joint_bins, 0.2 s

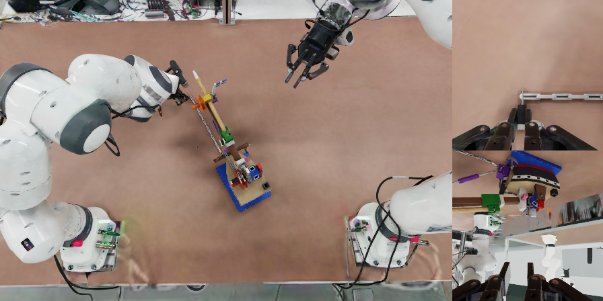R joints 0 13 19 -104 48 76 49, 371 -178 374, -73 56 -40, -60 -80 -2, 22. L joints -50 35 18 -118 -80 159 101, 536 202 18, 20 -38 -90, -89 -45 -1, 10. Camera -85 18 1042, 34 0 -94, -1 -100 -1

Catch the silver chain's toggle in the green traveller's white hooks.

128 128 128 128 128 128 128 64 128 128 128 128 128 128 128 0
